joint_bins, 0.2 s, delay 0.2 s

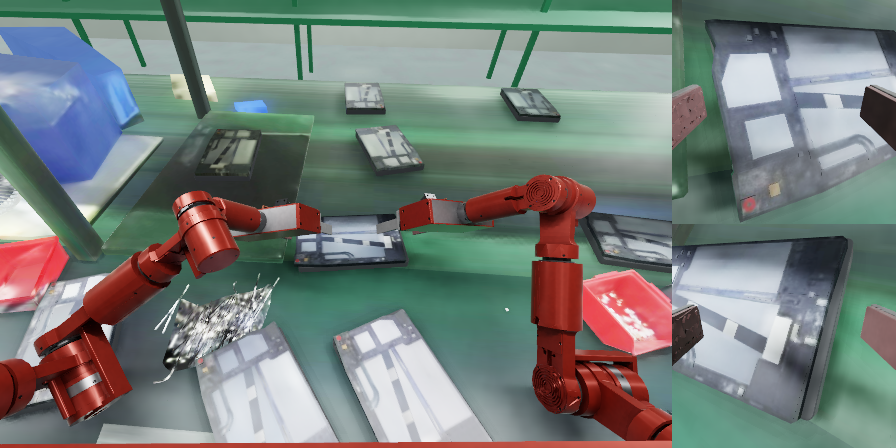R joints 140 -96 -85 -80 22 98 -4, 595 -144 68, 48 49 -73, 32 -87 -37, 94. L joints -125 -95 146 -100 -10 82 -59, 589 58 65, 54 -42 -73, -21 -90 37, 94. Torso joints 528. Base. Head 0 45. Camera 108 0 569, 71 -1 -71, 0 -100 0

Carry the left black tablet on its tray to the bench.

125 128 127 129 128 124 127 255 130 128 129 131 131 124 128 255 128 128 128 128 128 128
